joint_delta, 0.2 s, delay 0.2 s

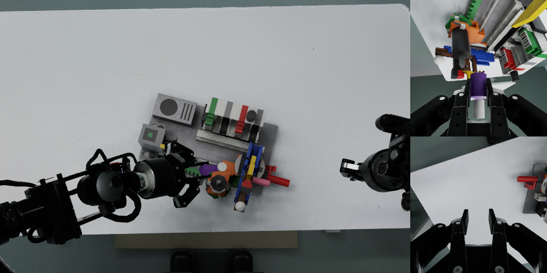R joints 137 -33 -78 101 3 35 -21, 311 -302 213, 4 -1 -100, 27 96 0, 35. L joints -85 40 15 -107 -74 14 9, 334 29 192, 20 -69 -70, 98 15 14, 24. Camera 186 27 1243, 21 0 -98, -1 -100 0

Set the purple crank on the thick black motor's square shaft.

R500500500500500500500501 L523430483532428524492476
